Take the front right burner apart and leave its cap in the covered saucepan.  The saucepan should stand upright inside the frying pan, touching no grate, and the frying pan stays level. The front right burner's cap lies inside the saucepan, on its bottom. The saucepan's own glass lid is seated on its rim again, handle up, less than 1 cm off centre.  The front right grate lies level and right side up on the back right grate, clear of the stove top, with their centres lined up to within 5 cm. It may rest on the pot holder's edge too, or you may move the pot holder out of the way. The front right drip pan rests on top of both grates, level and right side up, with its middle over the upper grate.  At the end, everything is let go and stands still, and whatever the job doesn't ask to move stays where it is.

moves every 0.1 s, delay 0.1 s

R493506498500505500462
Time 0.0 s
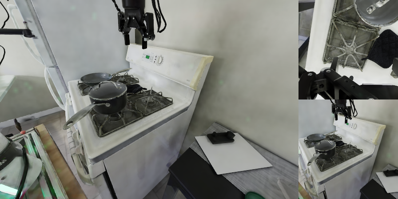C532 R489513365501599510421494561089e397437280

R486512497499511501462
R476521495499518501465
R470526493499522501476
R466527490499525500486
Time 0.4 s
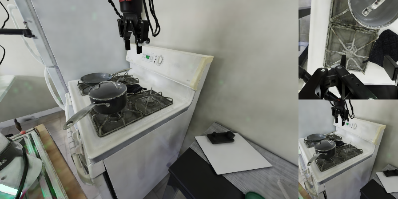C532 R486517366500600509428494569060e396437280

R465527487499526499500
R465527485499526499500
R466527484499526498500
R466527484499527498500
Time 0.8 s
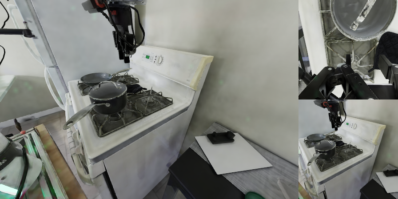C532 R476525365499600506447494585051e391437277

R468526485499526498500
R476518487499519498500
R480516488500517499500
R483514490501516499500
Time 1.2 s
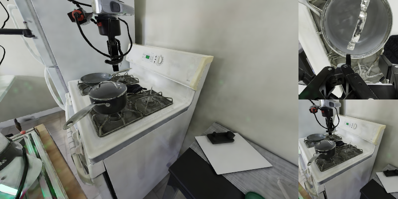C532 R467533362500600503467497594051e386438275

R484513491501516499500
R484512493501514499500
R485509494501512499500
R488507494502510499500
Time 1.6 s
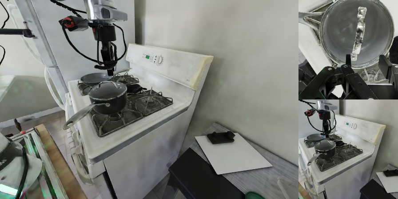C532 R463537361500600502479498598051e384439274

R490506494502509499500
R491505494502509499500
R491505495502508499500
R490505496502508499500
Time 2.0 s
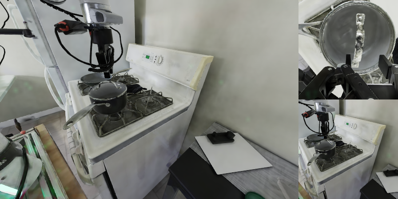C532 R460539360501600501487499599051e382439273

R492504496502507499500
R495502496502505499500
R497500496502503499500
R498499497502503499500
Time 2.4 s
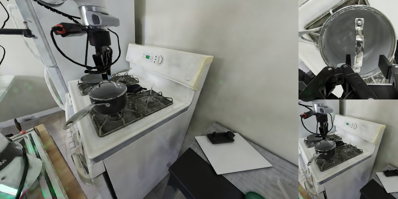C532 R458541360501600501491499600051e381439272

R498499498502503499500
R498499498502502500500
R498499498
R499499497
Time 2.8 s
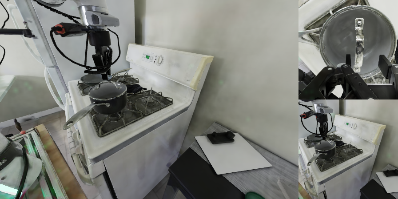C532 R458541359501600501492499600051e381440272

R499499497
R499499497
R498499498
R498499498
R499499498
R499499498
R499499498
R498499498
R498499498
R499499498
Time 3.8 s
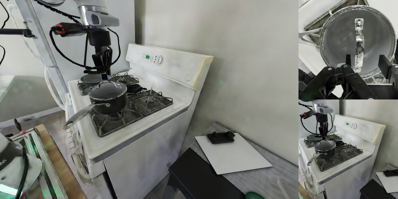C532 R458541359500600502493498600051e380440272

R499499498
hold
hold
hold
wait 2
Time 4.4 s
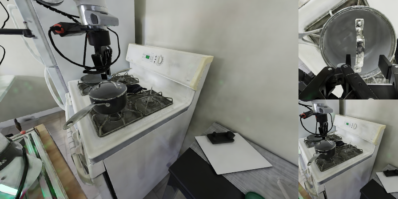C532 R458541359500600502494498600051e380440272

hold
hold
hold
hold
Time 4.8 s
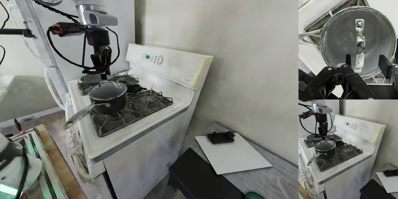C532 R457540359501600503494497600051e379440271

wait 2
R501506501498496500500
R501512501497492501500
R501517501497493501500
R502520501498495501500
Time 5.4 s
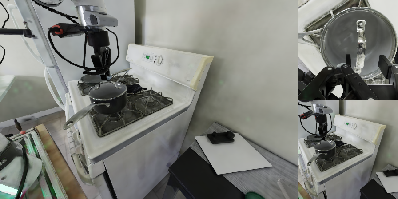C532 R457542359501600502490498599051e379440272

R503519502498498500500
R502514502
R502511502
R502510502
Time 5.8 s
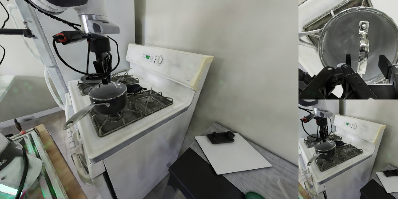C532 R457546359500600502488498599051e381439273

R502511501
R502512501
R502512501
R502509502
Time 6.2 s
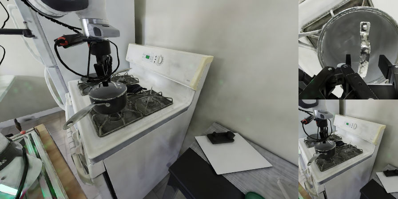C532 R457549359500600502487498599051e381439274

R502506502
R502504502499499500460
R502503502499499500460
R502503501499499500460
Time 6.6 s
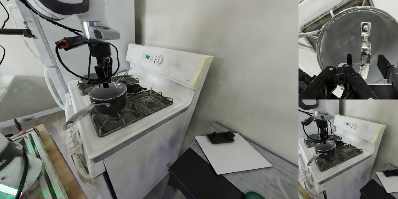C532 R457550359500600502487498599047e382439275

R502503501498500500464
R502503501498500500474
R502502501498500500484
R502502501498500500485
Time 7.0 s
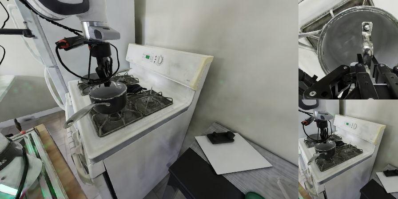C532 R457550359500600502487498599015e382439275

R502502501498500500485
R502502501498500500485
R502502501
R502502501
R502502501
R502502501
R502502501
R502502501
R502502501
R502502501
R502502501
R502502501
R502502501
R502502501
R501492501
R501481501
R502469512498498500490
R502458523498497500490
R503464536498496499490
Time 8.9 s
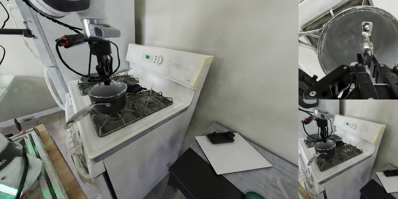C532 R457548359500600501487499599015e382439275

R504475545498496499490
R505487549497496500490
R505494537496498501490
R507497539496498500490
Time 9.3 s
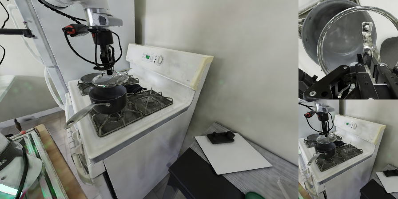C532 R458541371502600502481499598015e386438280

R508496542497498500490
R508495548497498499490
R507494539
R507494541498499499490
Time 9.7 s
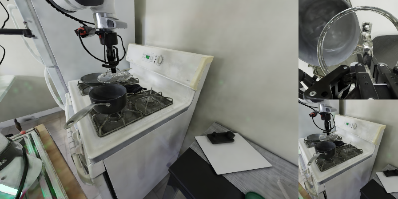C532 R459542382502600500477501597015e394437288

R508494544498498499490
R509494549498497498490
R507494540498498498490
R507499540498498499490
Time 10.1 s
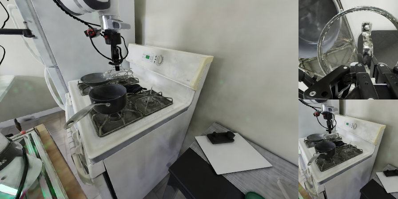C532 R461542394503600499473501596015e400437296

R507504541497498499490
R508507545497498498490
R506505536497499498490
R506512535498499499490
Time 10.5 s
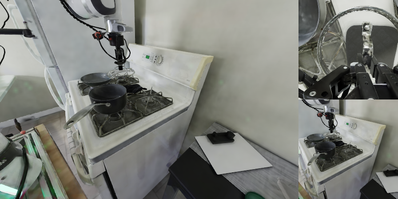C532 R462545405504600498468503595015e407439305

R506518533498498498490
R507524535498498498490
R506518530
R506522531499498498490
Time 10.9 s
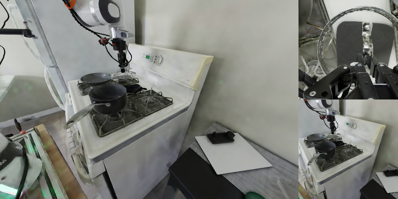C532 R463552413504600496465505594015e413443313

R507525531499498497490
R507524530500498497490
R505529526
R505530521
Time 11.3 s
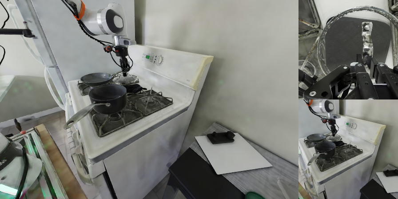C532 R464561420505600495461506592015e419447320

R505522515
R505519510500501497490
R505515508500501497490
R504512506500502497490
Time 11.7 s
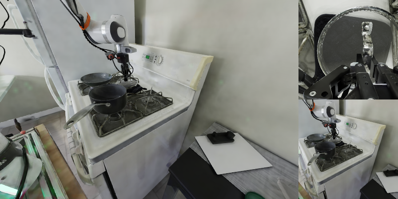C532 R464570423504600496460506592015e423451325

R504507505500502497490
R504505504500502497490
R505504504500502497490
R505503504500502497490
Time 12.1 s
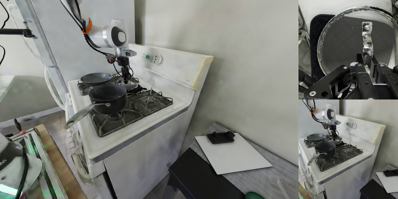C532 R464574423504600495460506592015e424452327

R505504504500502497490
R504504504500502497490
R504505504500502497490
R504505504500502497490
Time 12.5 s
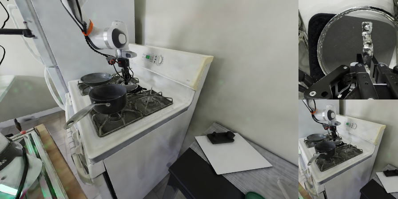C532 R464576423504600495460506592015e424453328

R504505504500502497490
R504505503500502497490
R503505503500502497530
R503505503500502497530
R503505503500502497529
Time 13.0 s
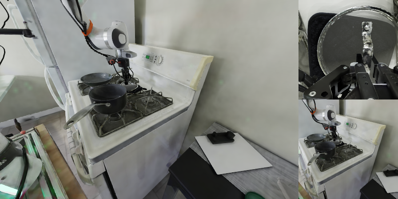C532 R464577424505600496461506592021e424453328

R503504502500501497519
R503503501500501497510
R502502501
hold
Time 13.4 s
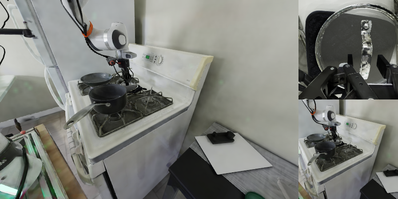C532 R465578424506600496461506592045e424454329

hold
hold
hold
hold
hold
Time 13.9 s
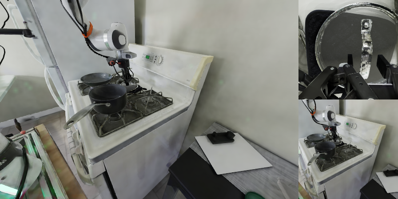C532 R465578424507600496461506592045e424454329

hold
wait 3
R500490499
R500480500
R500463494
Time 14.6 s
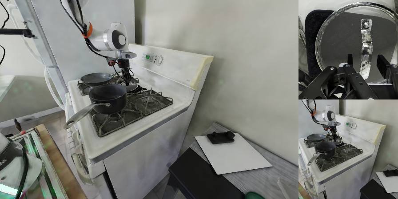C532 R465577425508600496462507592045e424453329

R499447487499499501500
R499440466498496502500
R499438450499492504500
R498449440499490505500
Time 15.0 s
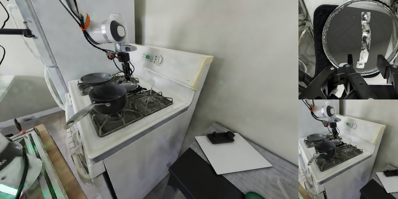C532 R467566423509600497461506592045e421450324

R496460435499490505500
R493469436499491505500
R491478437499491504500
R491484437499491504500
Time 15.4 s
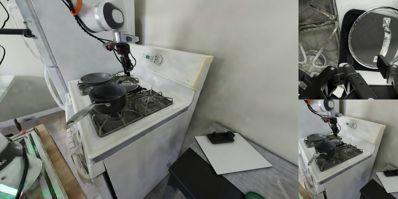C532 R470555411508600498455505589045e415443313

R491487438499490504500
R492490438500490504500
R493491440501491504500
R494492440501491504500
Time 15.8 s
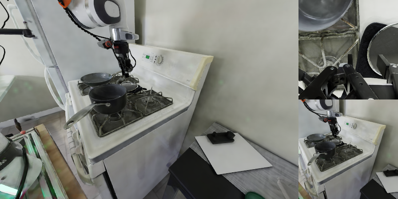C532 R470552393506600497448506585045e407439302

R493493457502493503500
R493494458502493503500
R494494457503492503500
R496494452503491503500
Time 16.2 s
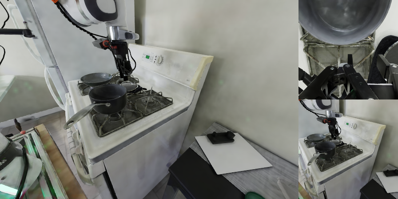C532 R471551380504600496443505582045e402437295

R496494462503493502500
R495494461503493502500
R495494459503492502500
R496494454503492502500
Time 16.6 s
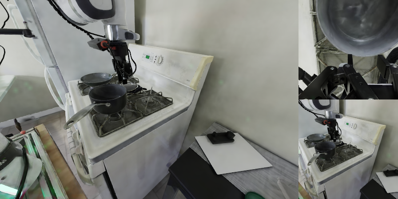C532 R472551370503600497439505579045e398437289

R496494463503493502500
R495496465503493502500
R494498468503493502500
R494500469503494502500
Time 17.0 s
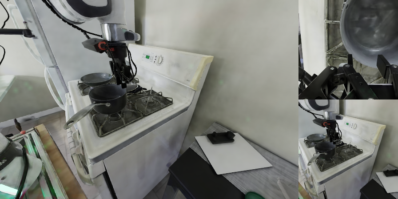C532 R473551358502600497435503576045e393437282

R495500472503494502500
R496499477503495501500
R496499482503495501500
R497500485503495500500
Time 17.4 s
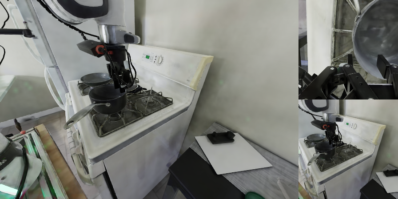C532 R472552351500600498432502574045e390437279

R498500487503496500500
R498500488502496500500
R499500488502496500500
R499500488502496500500
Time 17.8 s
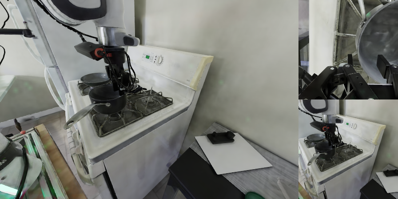C532 R472553348500600498431501573045e389437278

R499499489502496499500
R499498491502497499500
R499496493502497499500
R499496494502497499500
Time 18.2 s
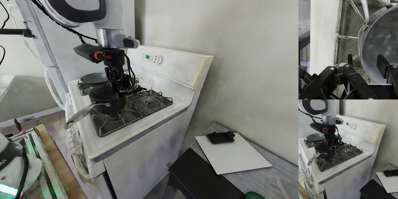C532 R472555346499600499431501572045e389437277

R500495495502497499500
R500495495502497499500
R500495495502497499500
R500496495502497499500
R500496495502497499500
R499496495502497499500
R499496495501497499500
R499495495501497499500
R500495495501497499500
R500495495501497499500
R500495495501497499500
R500495495501497499500
R500495495501497499500
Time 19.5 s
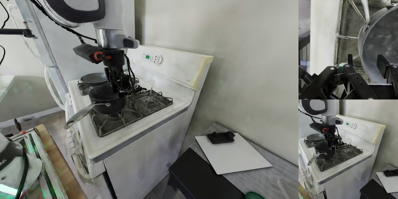C532 R472555346500600499430500571045e389438277

R499496495
R498497497
R497498499
R497499500
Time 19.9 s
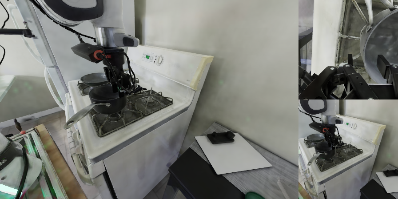C532 R473553345500600500429500570045e387438276

R498500500
hold
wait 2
R497506501
R496512501500500501500
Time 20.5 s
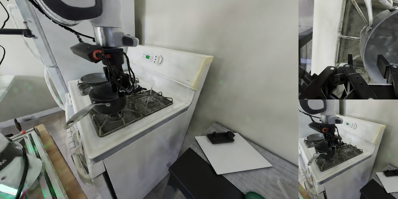C532 R472553344501600500428501570045e387438275

R497517501
R498519502
R500518503
R501514503
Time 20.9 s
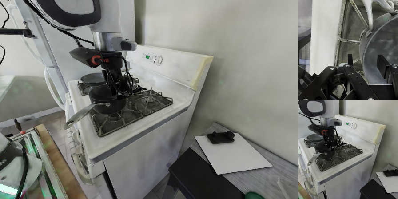C532 R471557344501600500428501570045e387438276

R502512504
R502512504
R502513504
R502514504
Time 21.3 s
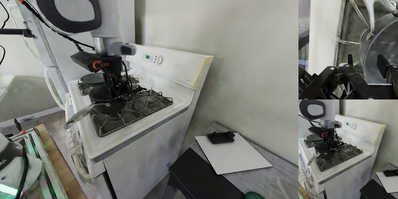C532 R471560344501600500428501570045e388438277

R502514504
R502511504
R502508504
R502505504500501501460
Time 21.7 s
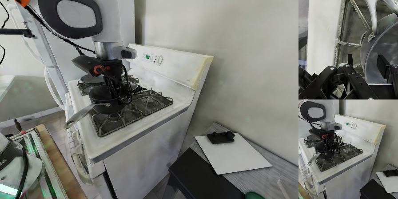C532 R471562344501600500428501570045e390437278

R502504504500501501460
R502503503501501501460
R502502503501501501469
R502502503501501501479
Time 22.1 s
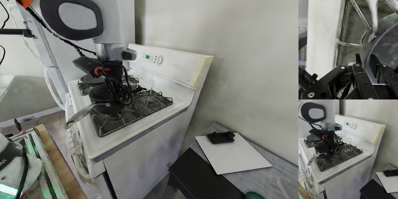C532 R471563344500600499428501570016e391437279

R501502504501501501489
R501502503500501501493
R501502503500501501493
R501502503500501501493
R501502503
R501502503
R501502503
R501502503
R501502503
R501502503
R501502503
R501502503
R501502503
R501502503
R501502503
R501502503
R501492503501501502493
R501483503502501503493
R500466502504501505493
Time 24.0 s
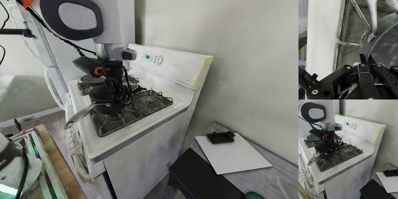C532 R471563344500600500428500570008e390437279

R499450501505501506493
R494439508507501507494
R487432517509502507493
R478443528507504505493
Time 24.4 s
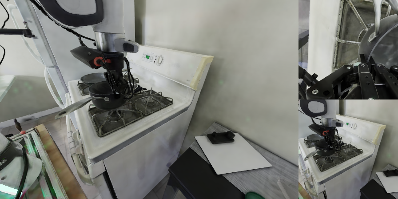C532 R471554344496600503429495570007e387438276

R470458536505506504493
R466472540503508503493
R464481543502509503493
R464485544501510503493
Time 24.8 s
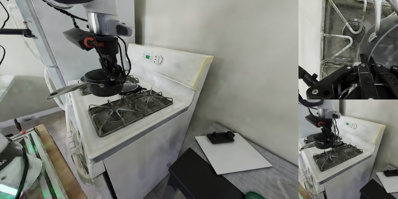C532 R464545352494600507431491572007e383439272

R466486544501510502493
R467486545501511502493
R469487547502511502493
R470487548502511502494
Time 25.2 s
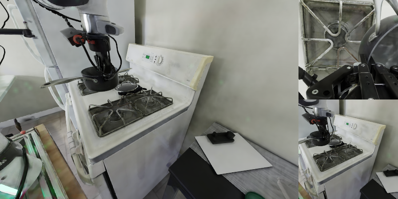C532 R453545362494600507437491577007e382439273

R471488550503511501494
R471489552503511501493
R471489552502511502494
R470489552502511502494
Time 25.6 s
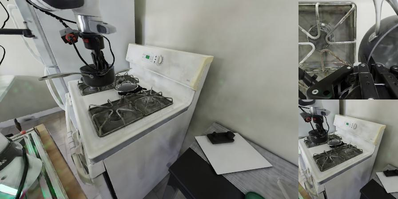C532 R445545373495600508443491582007e383439275

R470489553502511502494
R470489554503511502493
R468490554503511502494
R468490554503511503493
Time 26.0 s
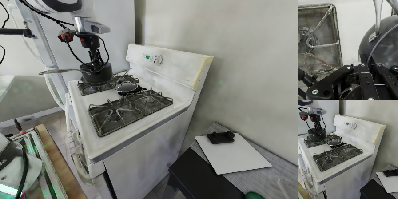C532 R436545384496600508449492586007e385438280

R468489553503511503494
R476489542502508503494
R478489540502508503494
R481489537502508502493
